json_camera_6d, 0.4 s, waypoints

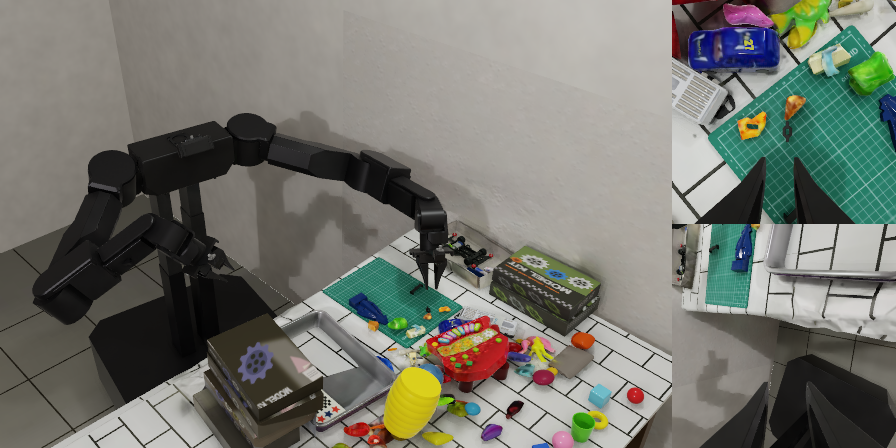R -263 118 1721, 65 51 56, -48 85 -22, 29. L 242 154 1820, 3 99 12, -100 4 -8, 21. Base. Camera 1225, 0 -83 -56
{"right": {"position": [-0.263, 0.118, 1.721], "rotation": [0.591, 0.122, -0.797, -0.477, 0.850, -0.223], "gripper": 0.029}, "left": {"position": [0.242, 0.154, 1.820], "rotation": [0.080, 0.120, -0.990, -0.996, 0.036, -0.076], "gripper": 0.021}, "base": [0.000, 0.000, 0.000]}

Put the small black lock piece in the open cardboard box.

{"right": {"position": [-0.263, 0.118, 1.721], "rotation": [0.591, 0.122, -0.797, -0.477, 0.850, -0.223], "gripper": 0.030}, "left": {"position": [0.239, 0.191, 1.836], "rotation": [0.104, 0.140, -0.985, -0.994, 0.054, -0.097], "gripper": 0.022}, "base": [0.000, 0.000, -0.001]}
